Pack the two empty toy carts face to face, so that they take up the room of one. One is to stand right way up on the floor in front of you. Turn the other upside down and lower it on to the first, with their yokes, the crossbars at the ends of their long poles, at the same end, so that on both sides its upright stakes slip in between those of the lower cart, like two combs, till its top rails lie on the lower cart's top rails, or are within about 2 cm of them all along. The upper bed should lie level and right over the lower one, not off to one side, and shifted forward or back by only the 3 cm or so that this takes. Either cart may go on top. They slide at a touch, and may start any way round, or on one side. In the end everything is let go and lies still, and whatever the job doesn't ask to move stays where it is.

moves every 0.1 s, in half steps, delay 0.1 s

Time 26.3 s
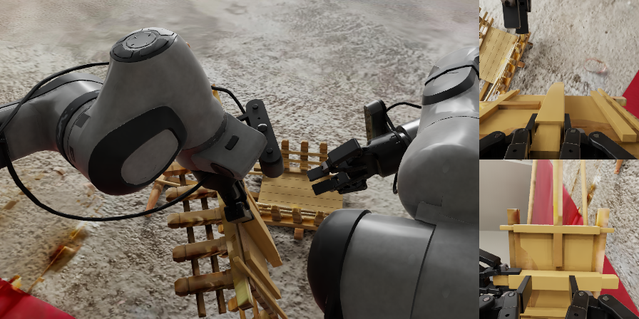C546 R535643378407534483532594512046e544584296 L504636358531594512517506402033e391575272

R472498505503508503500 L501482506
R474494504503508503500 L501482506
R478490503503508503500 L500484508
R483488504503508503500 L500484508
R484486504503508503500 L500486508
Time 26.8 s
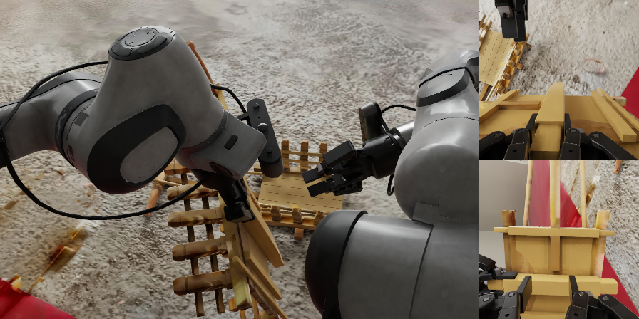C546 R533644378408534483532594512046e543584295 L504635357532594511516506401033e391575272

R484488504503508503500 L500486508
R486488501503506503500 L501492506
R489490499 L502496501
R494492500
L504504499
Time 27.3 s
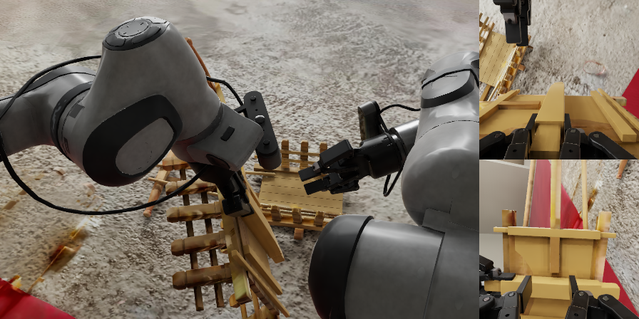C546 R531643379407533485531594513046e544582293 L504633358533594511516506401033e391575272

L502504500
R503504503 L502504501
R503504503 L500504502
R503504503
R503504503
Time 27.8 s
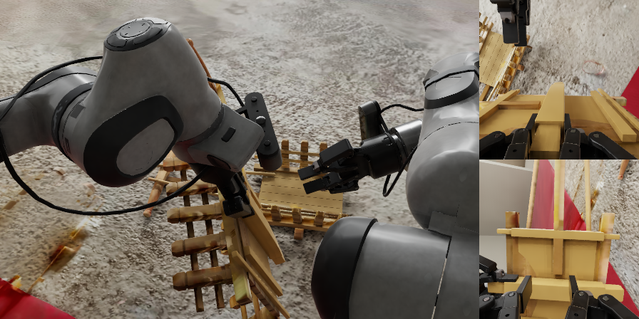C546 R531642378406532486531594513046e544582291 L504634358533594511516506401033e391575272

R503504503
R503504503
R503504503
R503504503
R503504503
R502502501
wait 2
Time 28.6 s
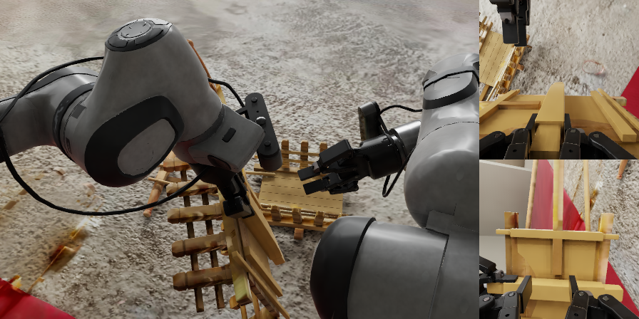C546 R531643379406532486531594512046e544582292 L504634358533594510516506401033e391575273

hold
hold
hold
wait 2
R473514492499500502500
R448526488
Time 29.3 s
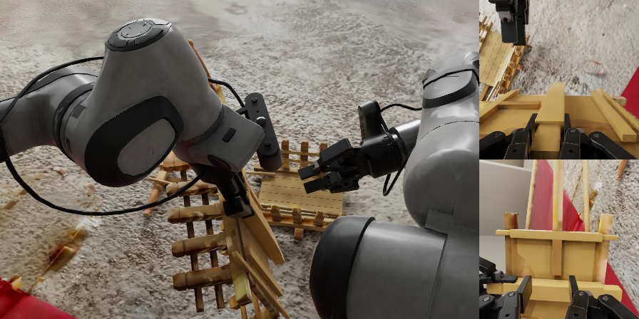C546 R531643379407533487531594512046e544582292 L504634358533594510516506401033e391575273

R424534484
R416536484
R419526481501504504500
R439510480501506506500
R452502481501508506500
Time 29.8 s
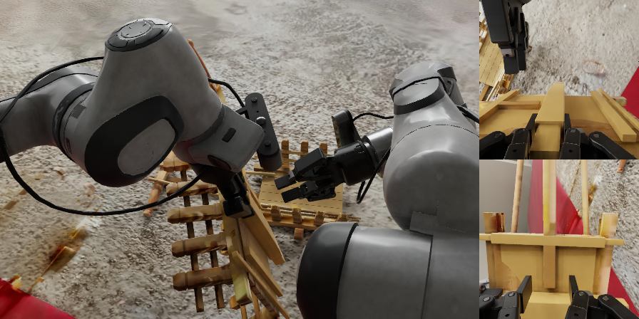C546 R520649378408534483533594512046e541581291 L504634358533594510516506401033e391575273

R459498483501508506500
R461498483501508506500
R461498485501506506500
R463498484499506504500
R468498487499506504500
